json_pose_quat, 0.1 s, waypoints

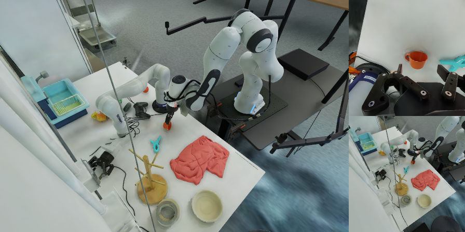R 514 -164 95, 10 -12 -99, 77 63 1, 85. Camera 912 525 1049, -35 -55 -76, -85 53 0
{"arm": {"position": [0.514, -0.164, 0.095], "rotation": [0.072, 0.427, 0.901, -0.030], "gripper": 0.085}}

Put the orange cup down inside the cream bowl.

{"arm": {"position": [0.527, -0.172, 0.060], "rotation": [0.079, 0.416, 0.905, -0.031]}}
